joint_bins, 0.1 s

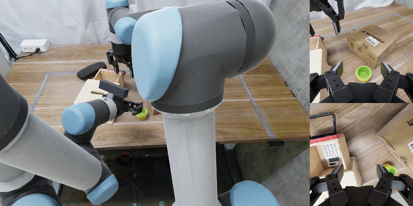R joints -163 -64 87 -109 -88 43, 567 69 158, -7 2 -100, -44 -90 2, 64. L joints -235 -81 158 -219 -71 -14, 406 41 157, 70 -43 -57, -53 -85 0, 72. Camera -109 -6 736, 65 -5 -76, -7 -100 1

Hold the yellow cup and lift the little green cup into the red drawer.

125 121 140 120 127 130 192 127 150 127 107 128 128 216
